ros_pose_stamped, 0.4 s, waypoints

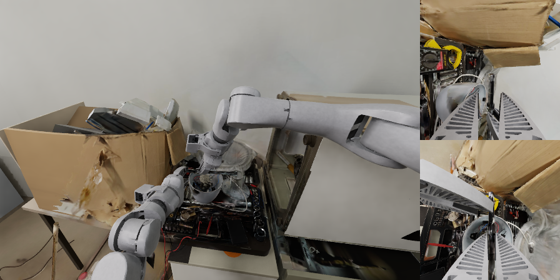R 602 64 202, 41 27 -87, 91 -3 42, 13. L 577 128 200, 94 -17 -30, 31 -1 95, 44. Base. Camera 45 31 644, 88 0 -47, 0 -100 1
right_pose: {position: {x: 0.6023, y: 0.0635, z: 0.2016}, orientation: {x: 0.674, y: 0.694, z: 0.249, w: 0.053}}
right_gripper: {position: 0.0129}
left_pose: {position: {x: 0.5770, y: 0.1283, z: 0.1996}, orientation: {x: 0.609, y: 0.530, z: 0.367, w: 0.462}}
left_gripper: {position: 0.0441}
base: {forward: 0.0000, left: 0.0000, turn_left: 0.000}

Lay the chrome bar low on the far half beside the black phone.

right_pose: {position: {x: 0.6023, y: 0.0635, z: 0.2016}, orientation: {x: 0.674, y: 0.694, z: 0.248, w: 0.053}}
right_gripper: {position: 0.0000}
left_pose: {position: {x: 0.6131, y: 0.1222, z: 0.1898}, orientation: {x: 0.608, y: 0.530, z: 0.368, w: 0.463}}
left_gripper: {position: 0.0448}
base: {forward: 0.0000, left: 0.0000, turn_left: 0.001}
